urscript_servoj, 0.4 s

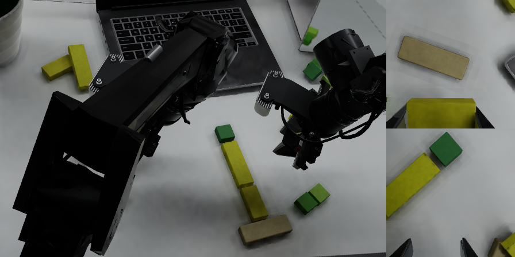R joints 23 114 91 -51 -12 -39, 396 -101 67, 14 29 -95, 89 -45 -1, 42. L joints -31 127 112 -74 -26 -97, 408 145 67, 17 36 -92, 91 -41 1, 55. Camera -8 200 708, 54 -19 -82, -7 -98 19
servoj([0.4079, 1.9858, 1.5894, -0.8822, -0.2076, -0.6819]) # right
rq_move(134) # right
servoj([-0.5340, 2.2211, 1.9487, -1.2961, -0.4497, -1.6920]) # left
rq_move(95) # left

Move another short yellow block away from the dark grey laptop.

servoj([0.2506, 1.9758, 1.5931, -1.1291, -0.3836, -1.5231]) # right
servoj([-0.6041, 2.3358, 2.0322, -1.3986, -0.4331, -2.0062]) # left
rq_move(126) # left
